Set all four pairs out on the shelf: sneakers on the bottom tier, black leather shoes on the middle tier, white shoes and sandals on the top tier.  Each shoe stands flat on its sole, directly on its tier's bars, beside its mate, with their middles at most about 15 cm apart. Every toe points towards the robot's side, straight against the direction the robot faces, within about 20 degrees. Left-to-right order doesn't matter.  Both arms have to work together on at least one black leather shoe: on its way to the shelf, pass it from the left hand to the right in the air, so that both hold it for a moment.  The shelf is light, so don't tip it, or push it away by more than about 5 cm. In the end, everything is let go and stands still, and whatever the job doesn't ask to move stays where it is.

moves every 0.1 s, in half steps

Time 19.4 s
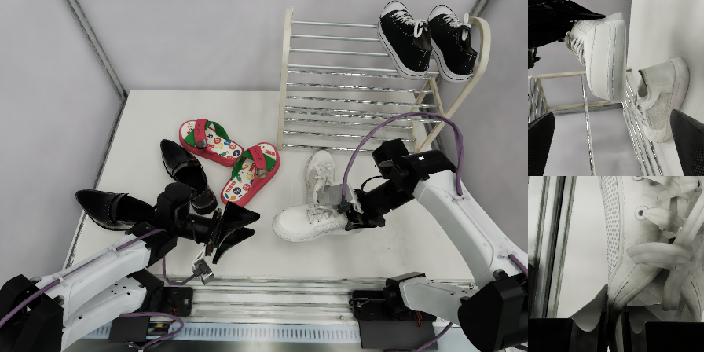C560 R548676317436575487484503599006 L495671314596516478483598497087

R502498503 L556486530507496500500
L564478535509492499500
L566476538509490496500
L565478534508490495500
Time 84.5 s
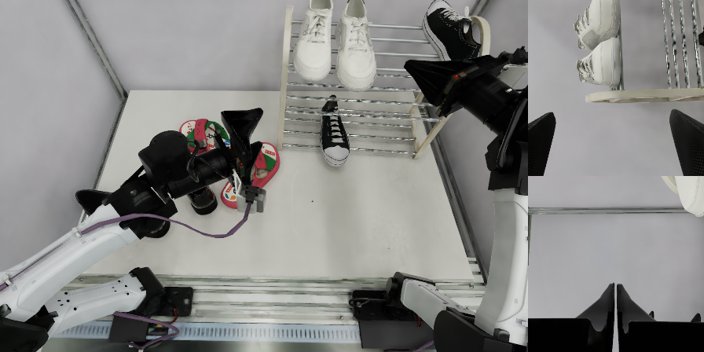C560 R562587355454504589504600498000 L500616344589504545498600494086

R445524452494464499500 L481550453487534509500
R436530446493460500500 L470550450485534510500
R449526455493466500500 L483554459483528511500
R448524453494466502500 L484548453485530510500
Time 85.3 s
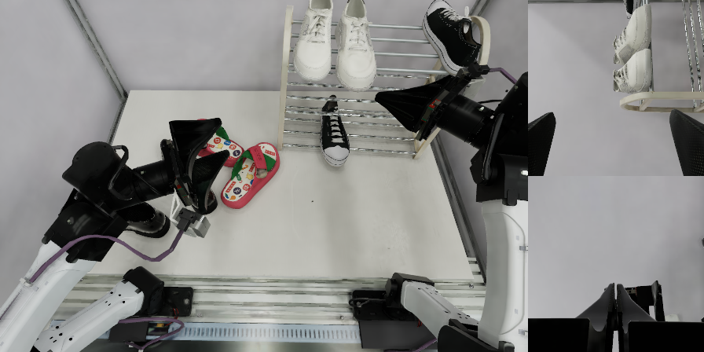C560 R549594345431507572506600496000 L483606329596495528504600504086

R452518448500464500500 L488538456484530508500
R449526445497462499500 L479532457484526508500
R460518454498470501500 L488532467483522507500
R467512457500472500500 L495528467483522507500
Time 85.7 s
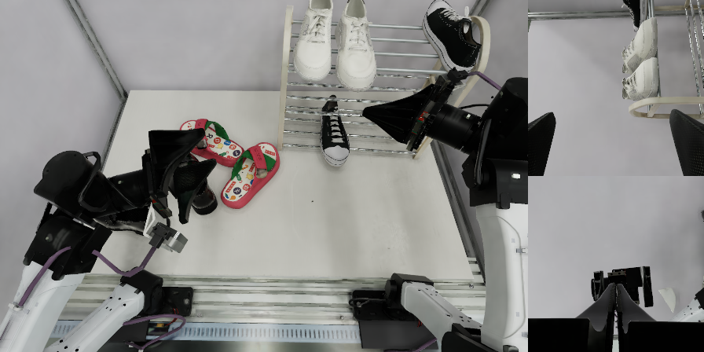C560 R544598340422508562507600496000 L478604322597494523504600507086

R470510462500476500500 L500534474481522508500
R469512460500476500500 L495534482481518508500
R471510464498478501500 L496532483480516506500
R476508468498480501500 L502534489480516506500
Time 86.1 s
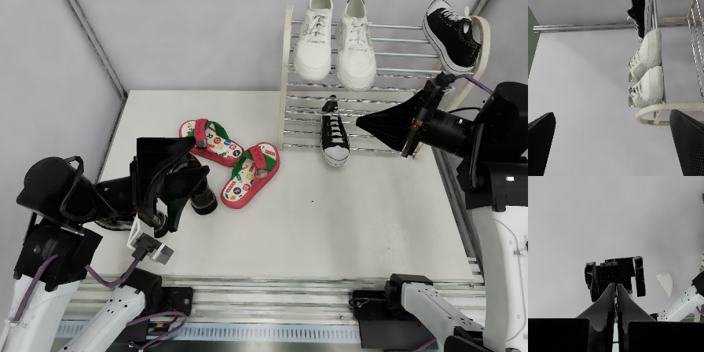C560 R540600336417508555508600497000 L475602316598494517505599509086

R481506472498482501500 L506536494478514507500
R482506473498484501500 L504536499477512505500
R482508473498484501500 L504536502477510505500
R481506472498484501500 L502536503477510505500
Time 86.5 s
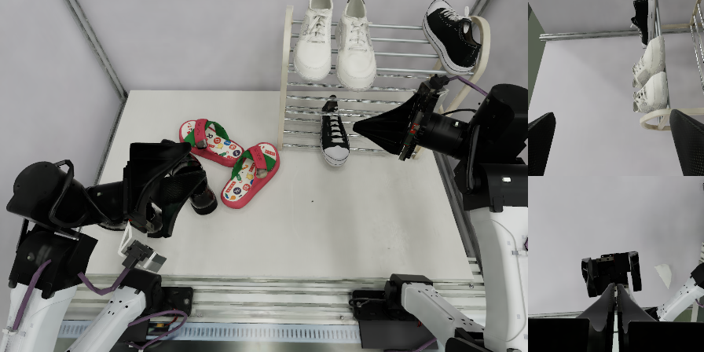C560 R539601334415508552508600497000 L474600313599493514505599511086

R480506470498484501500 L502536503476510506500
R484504475498486501500 L504538507476508506500
R486502478498488501500 L507540510474508505500
R489500483498490501500 L510542515474508505500
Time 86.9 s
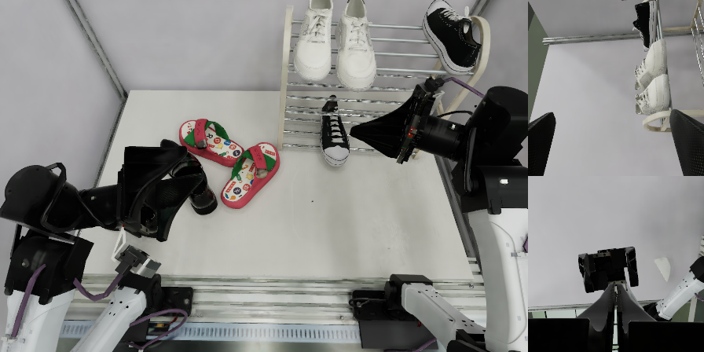C560 R538602333413508549508600498000 L473599311599493513505599512086

R490500485497492502500 L509544521474506505500
R492500484496492501500 L509544525473506506500
R493500486496492501500 L510544527473504506500
R494500487496494501500 L510542527474504505500
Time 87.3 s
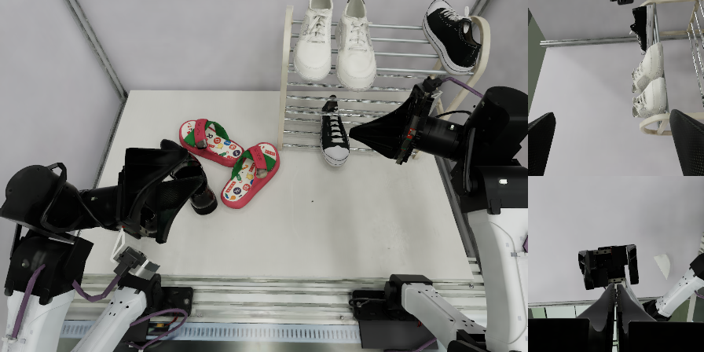C560 R537602332412508547508600499000 L474601311599495512504599509086

R496500491 L509536525479502504500
R497498492 L507528517483502504500
R499498496 L504518509489502502500
R501496497 L501506502
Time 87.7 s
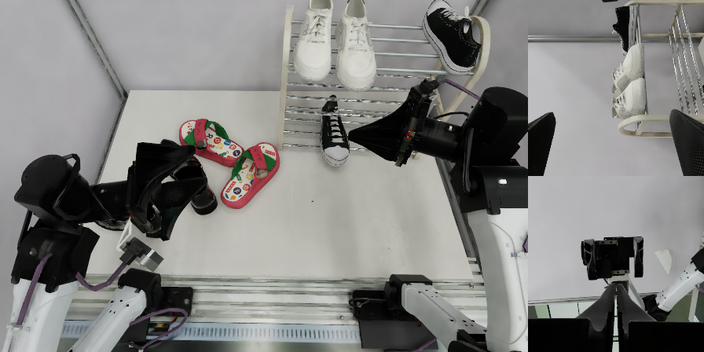C560 R537602331411509545508600496000 L474605314599498511502600500086

R499494498
R499494498
R500492500
R500492500
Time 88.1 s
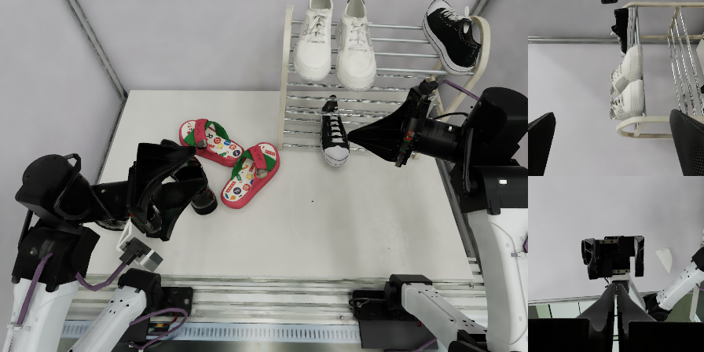C560 R537602331411509545508600496000 L475605314599498511502600500086

R500494500
hold
hold
hold
R507502510503504498514
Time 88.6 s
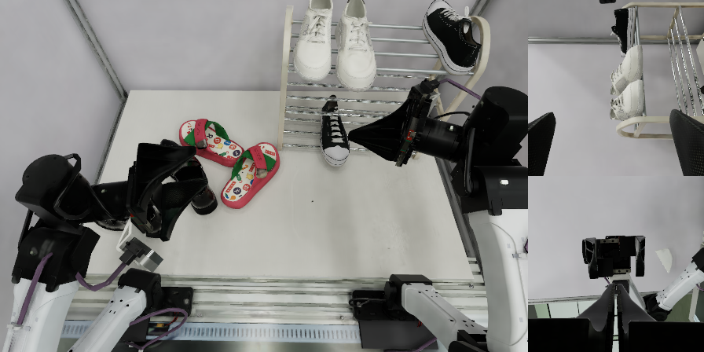C560 R536602331411508545508600497000 L475605314599498511502600500086

R513506516507508496508
R523510528512514490515
R532512538516520485505
R547518553519526478519
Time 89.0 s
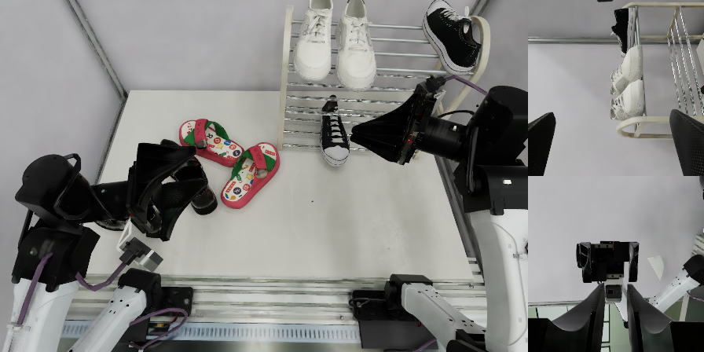C560 R539602332414509549512599503017 L475605314599498511502600500086

R553524563521530474514
R562530569524534467522
R569534572525536465513
R577534574524536460518
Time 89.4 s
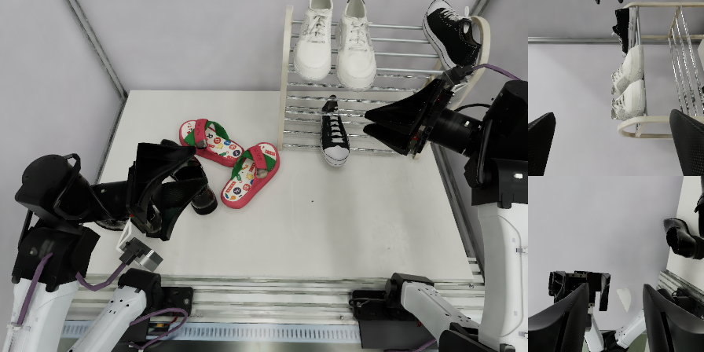C560 R547604341424513564526596512041 L475605314599497511503600500086

R582532573525536457510
R583532572524534456514
R584530567524534453508
R588526564523532451510
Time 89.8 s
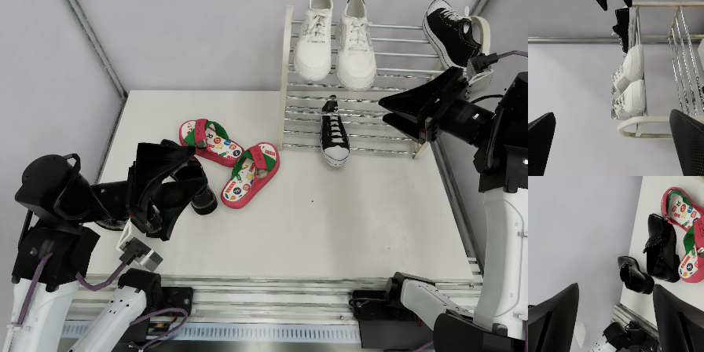C560 R558607351439518577547587517056 L475605314599497511503600500086

R592524564521532452505
R597522563520532451505
R598522562519532452500
R574516547514524462500
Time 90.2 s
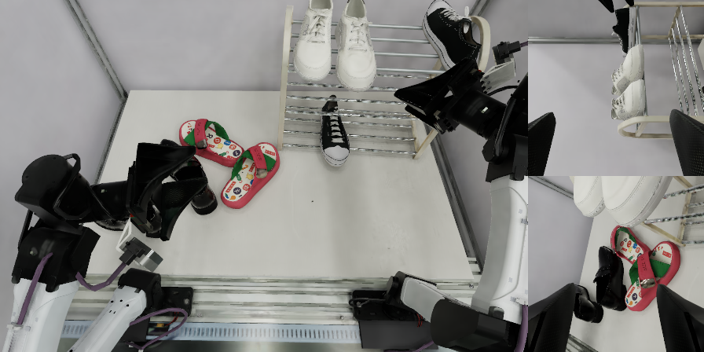C560 R570610359455522586567573516061 L475605314599497511503600500086

R576512546514524462500
R581508547516526459500
R571502542514522467500
R580500545515524461500
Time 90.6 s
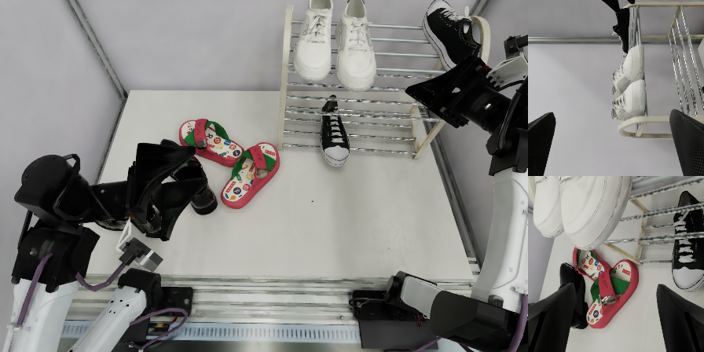C560 R578611363466524591577562513061 L475605314599497511503600500086

R586496551517524457500
R573492543516520466500
R580492545517522460500
R586490547517524457500
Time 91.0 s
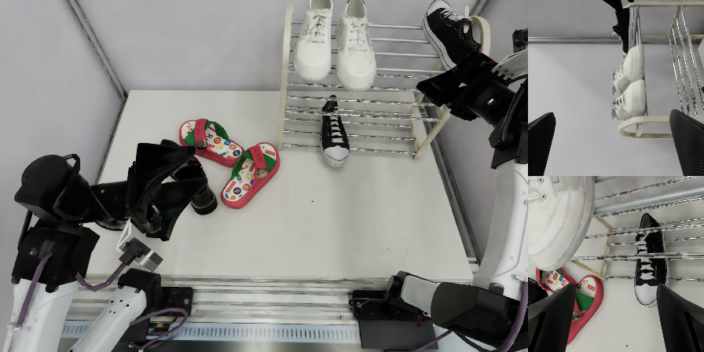C560 R588612369478524594588547508061 L475605314599497511503600500086

R598484551521528448500
R607482554521530445500
R606478552520530446500
R600476547518528450500
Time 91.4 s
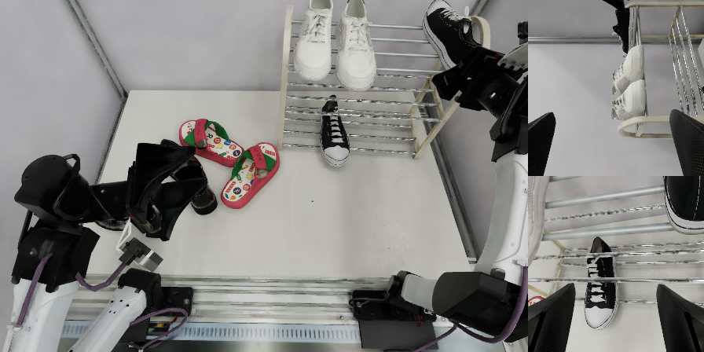C560 R598612375492522597596529502061 L475605314599497511503600500086

R583476539516524459500
R571476532515520464500
R560478530514518470500
R555480529512516475500
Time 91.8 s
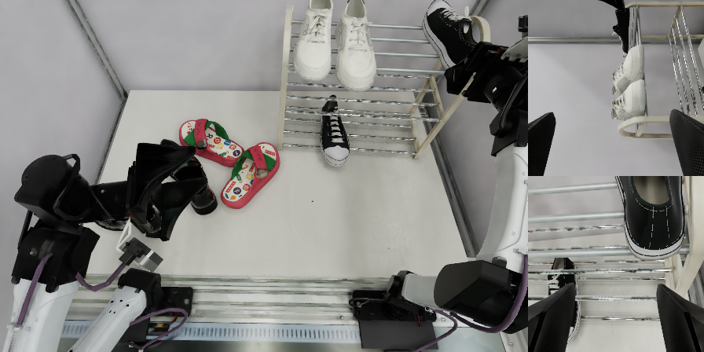C560 R606611379503519598599512495061 L475605314599497511503600500086

R551482526510514479500
R539484520509512485500
R534482519508510487500
R531484518508508490500
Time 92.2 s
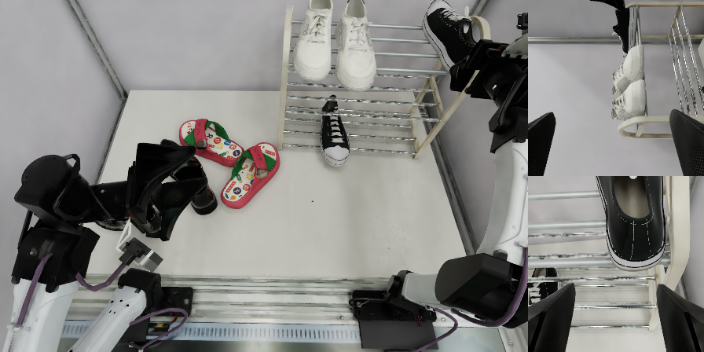C560 R610611382508517598599505491061 L475605314599497511503600500086

R529484522508508490500
R528488525506508491500
R527490523506508491500
R524488518507506493500
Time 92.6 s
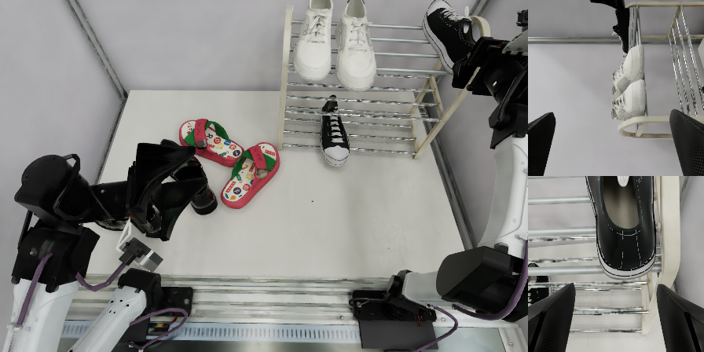C560 R612611384510516598599503489061 L475605314599497511503600500086

R520486513508506495500
R517486511507504496500
R514488510507504496500
R515490509507504496500
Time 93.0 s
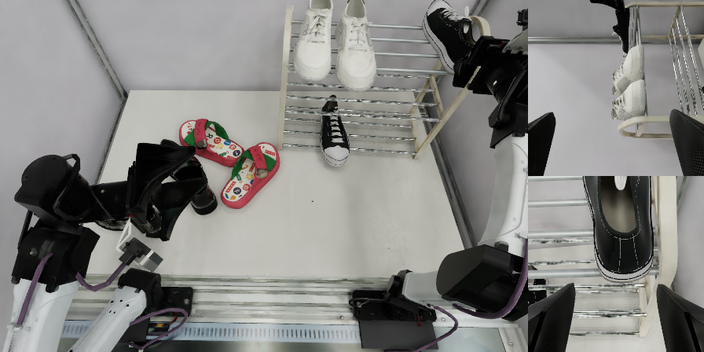C560 R613611384511515598599502489061 L475605314599497511503600500086

R515490509505504497500
R512492507505504497500
R509496506
R506496501
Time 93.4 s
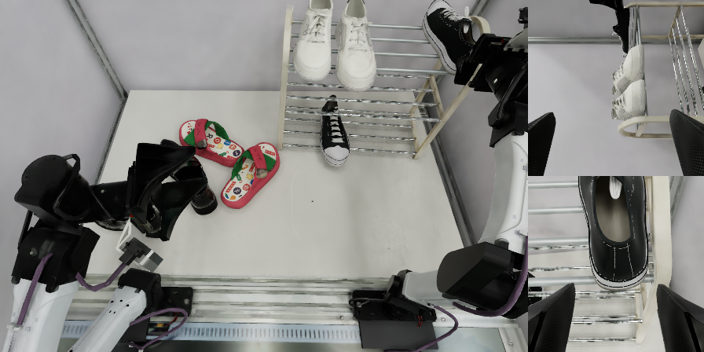C560 R614609385512513598599501488061 L475605314599497511503600500086

hold
hold
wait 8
R501502509497500502500
R503502519494500502500
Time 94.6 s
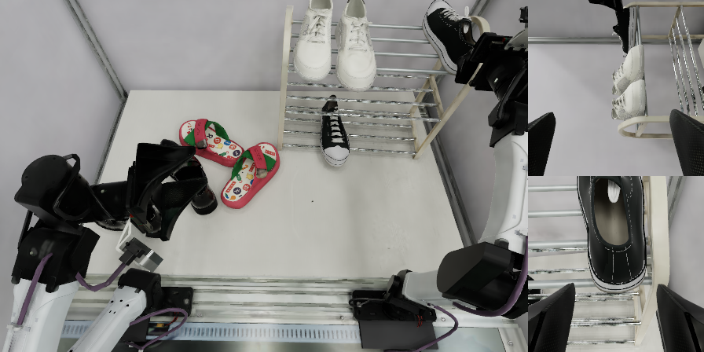C560 R614609386513512598599500487061 L475605314599497511503600500086

R505504537489502502500
R506510549486502504500
R502514539486502504500
R496520534484500505500
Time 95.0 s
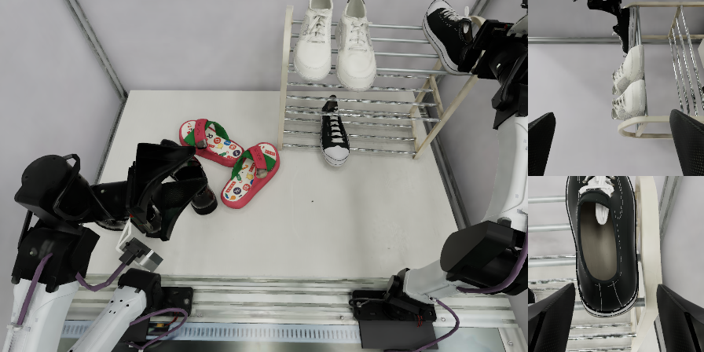C560 R617608392515516598599501485061 L475605314599497511503600500086

R490520525485500503500
R490512525488500503500
R489514524489500502500
R490516518489500502500
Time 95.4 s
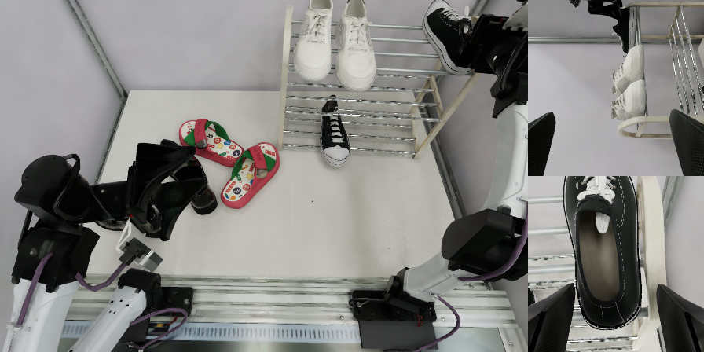C560 R618609396515520597599501484061 L475605314599497511503600500086

R491518515489500502500
R491514515489500502500
R490512518491500501500
R490514518491498501500
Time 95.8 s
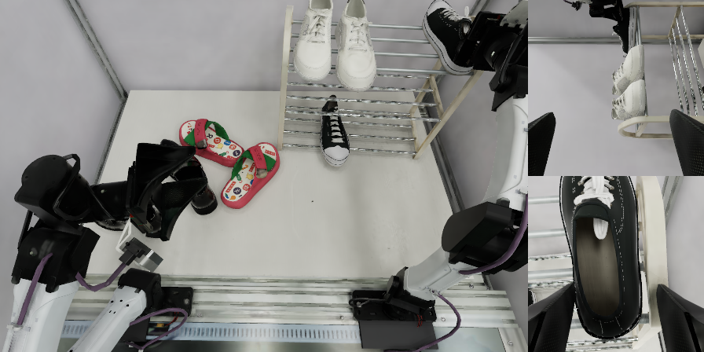C560 R618610399516522596599501484061 L475605314599497511503600500086

R490514514492498503500
R491512508494498502500
R491510504
R489508502
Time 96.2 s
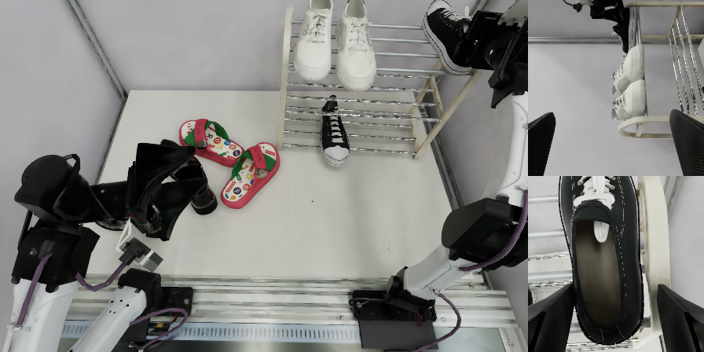C560 R618611400516524596599501484062 L475605314599497511503600500086

R489508502
R489508502
R489508502
R492506503
R494506502
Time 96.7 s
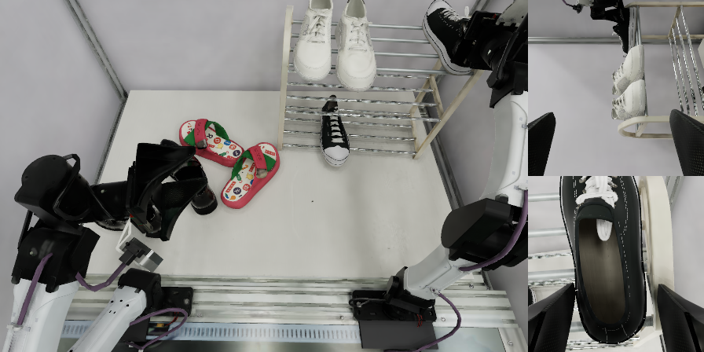C560 R617611400516524596599500483062 L475605314599497511503600500086

R497506502
R498506501
R498506501
R498506501
R498506501
R498504501
R498504501
R498504501
R498504501
R498504501
R498504501
R498504501498500501460
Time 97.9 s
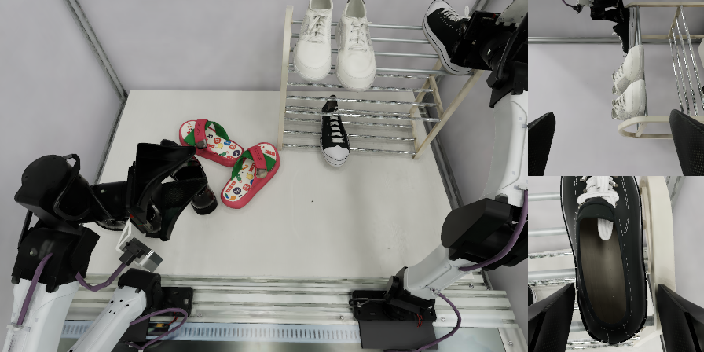C560 R617611400516525596599500484057 L475605314599497511503600500086

R498504501498500501460
R500504500498500501460
R504504499498502501460
R504504499498502501460
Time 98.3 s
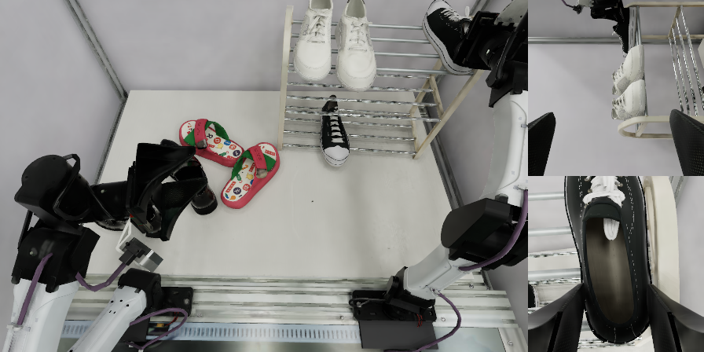C560 R616611400515525596599500484046 L475605314599497511503600500086

R504504499498502501460
R504504499
R504504499
R503496498
R503486498
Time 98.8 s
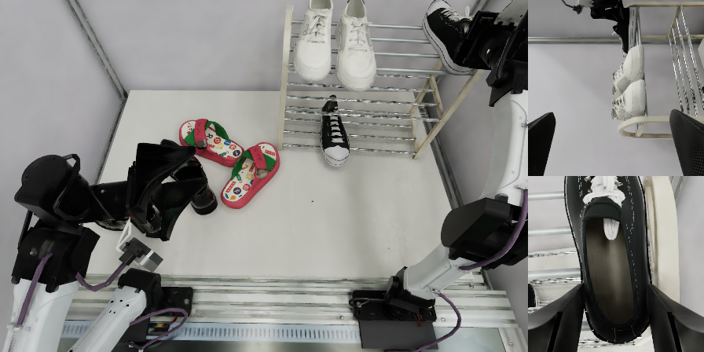C560 R616611400515525596599501484046 L475605314599497511503600500086

R500476486
R496466472
R491470453
R484472436
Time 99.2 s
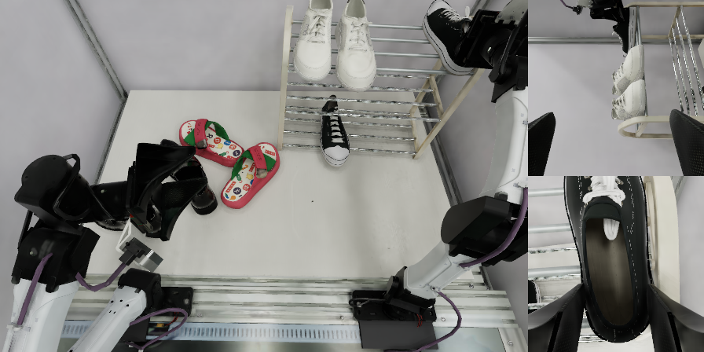C560 R616611400515528595599501484046 L475605314599497511503600500086

R483480430
R481492427
R485498441
R491506458
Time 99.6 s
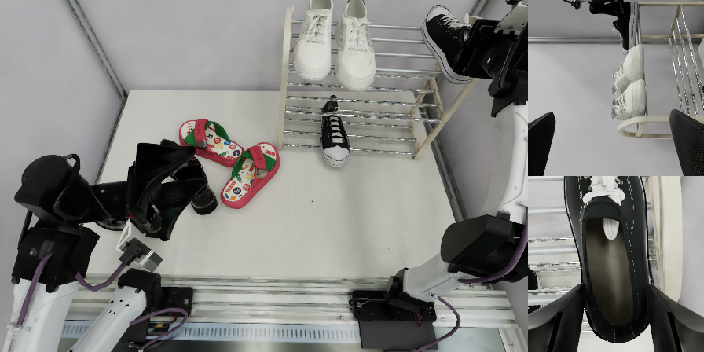C560 R614611393515527595599499485046 L475605314599497511503600500086

R496504472504502502521
R497504478502502503521
R497504478499500503520
R498492479
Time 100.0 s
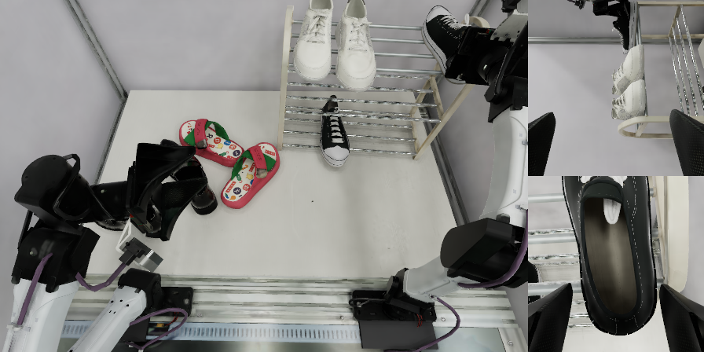C560 R613615391514529595599500485066 L475605314599497511503600500086

R501478483509500499500
R501476483509500499500
R500472486511500498500
R498466489511500498500
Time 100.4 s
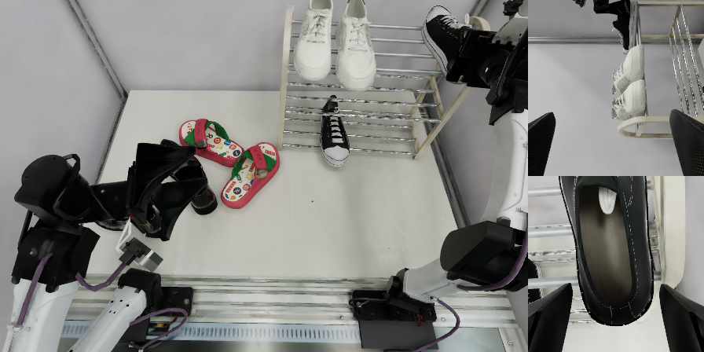C560 R614615389515529595599501484066 L475605314599497511503600500086

R497472495509500496500
R497482492506500498500
R498492487
R497496471503500501500
